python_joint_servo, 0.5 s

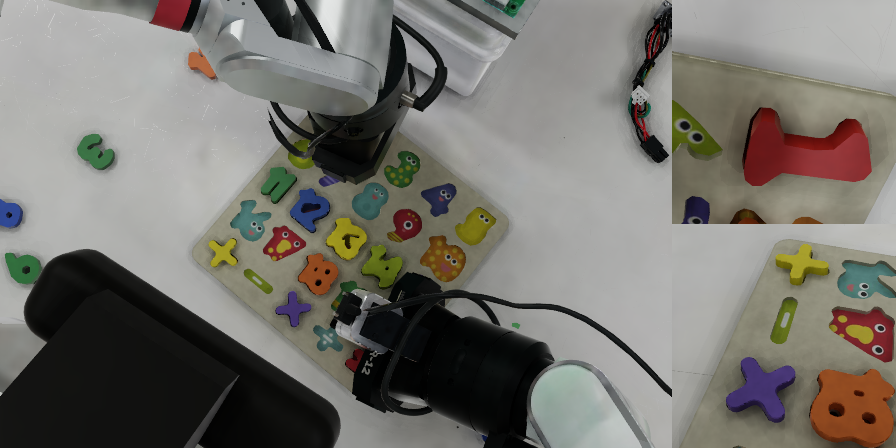R joints -35 -49 57 -94 73 -36 -2, 200 -28 20, -11 82 -56, 99 13 0, 0. L joints -77 36 -76 -78 -113 -61 110, 363 51 24, 2 -14 -99, 99 10 1, 38. Camera 148 -45 826, 15 10 -98, 54 -84 0
right.servo_j([-0.606, -0.851, 1.003, -1.637, 1.276, -0.631, -0.031])
right.gripper.move(0.000)
left.servo_j([-1.353, 0.636, -1.333, -1.365, -1.978, -1.058, 1.915])
left.gripper.move(0.038)

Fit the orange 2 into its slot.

right.servo_j([-0.608, -0.853, 1.010, -1.635, 1.284, -0.628, -0.022])
left.servo_j([-1.351, 0.640, -1.340, -1.371, -1.986, -1.065, 1.909])
left.gripper.move(0.026)
